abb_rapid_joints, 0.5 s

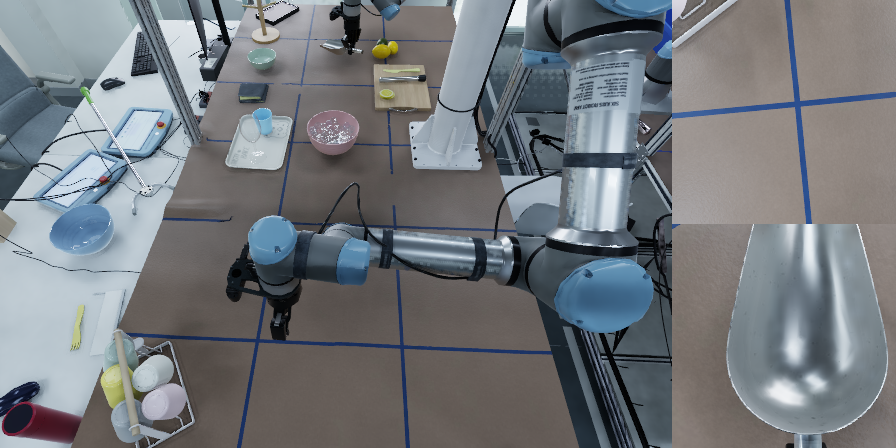R joints 50 -103 106 -60 121 83, 371 -578 66, 0 0 -100, -55 -84 0, 18. L joints -89 -89 -95 -92 -136 0, 494 806 232, 3 1 -100, -8 -100 -1, 88. Camera 366 1113 1017, 3 -58 -82, -100 -4 -1
T_ROB_R: MoveAbsJ [49.7,-103.4,106.4,-59.9,121.3,83.2], vmax, fine, tool0;
T_ROB_R: g_MoveTo 17.8;
T_ROB_L: MoveAbsJ [-88.8,-88.6,-95.0,-92.2,-135.5,0.0], vmax, fine, tool0;
T_ROB_L: g_MoveTo 87.6;

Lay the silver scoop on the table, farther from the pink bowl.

T_ROB_R: MoveAbsJ [48.7,-102.8,104.6,-58.3,120.8,84.1], vmax, fine, tool0;
T_ROB_R: g_MoveTo 0.2;
